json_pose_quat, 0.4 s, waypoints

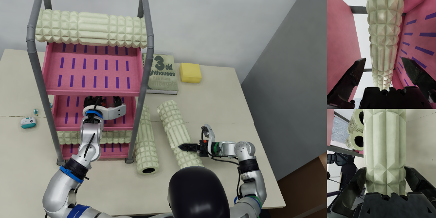R 331 -118 113, 34 77 -54, 27 -63 -72, 74. L 443 202 327, 99 -9 -6, -6 -1 -100, 80. Camera -116 196 989, 57 -23 -79, -13 -97 19
{"right": {"position": [0.331, -0.118, 0.113], "rotation": [0.425, -0.876, -0.050, -0.221], "gripper": 0.074}, "left": {"position": [0.443, 0.202, 0.327], "rotation": [0.459, -0.495, 0.532, -0.511], "gripper": 0.080}}

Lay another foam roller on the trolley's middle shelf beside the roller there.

{"right": {"position": [0.270, -0.082, 0.182], "rotation": [0.557, -0.773, -0.190, -0.237], "gripper": 0.034}, "left": {"position": [0.369, 0.156, 0.338], "rotation": [0.344, -0.414, 0.601, -0.590], "gripper": 0.081}}
